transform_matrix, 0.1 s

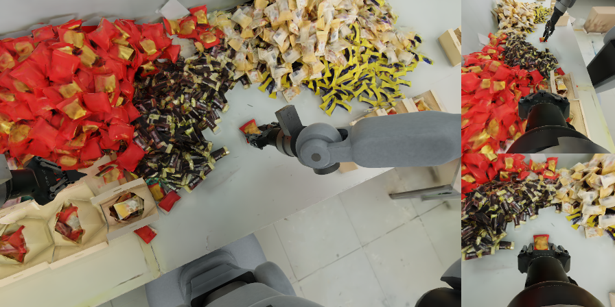R 398 -257 15, 42 8 -91, 19 -98 0, 46. L 414 200 131, 2 -53 -85, -100 -4 0, 0. Camera 265 38 801, 11 -25 -96, -37 -91 19
right matrix: 0.889 0.188 0.418 0.398 0.172 -0.982 0.077 -0.257 0.425 0.004 -0.905 0.015; gripper: 0.046
left matrix: 0.031 -0.999 0.018 0.414 -0.849 -0.035 -0.527 0.200 0.527 0.001 -0.850 0.131; gripper: 0.000

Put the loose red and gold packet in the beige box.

right matrix: 0.888 0.190 0.419 0.396 0.173 -0.982 0.079 -0.249 0.426 0.002 -0.905 0.033; gripper: 0.042
left matrix: 0.031 -0.999 0.018 0.414 -0.849 -0.036 -0.526 0.200 0.527 0.001 -0.850 0.131
